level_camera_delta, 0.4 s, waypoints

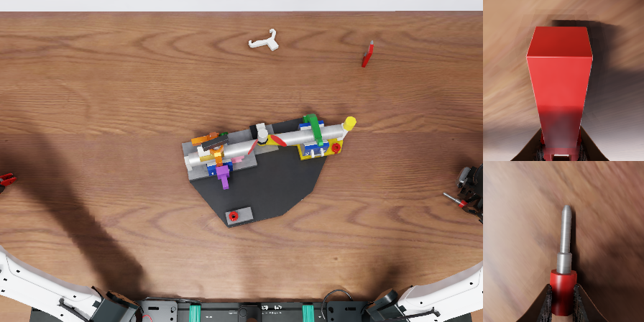R 518 891 195, -23 96 16, 59 1 81, 15. L -554 886 239, 31 88 35, -76 0 66, 19. Camera 908, 0 95 32, 100 0 0

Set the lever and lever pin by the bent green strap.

R500500500500500500485 L514457529499513510481
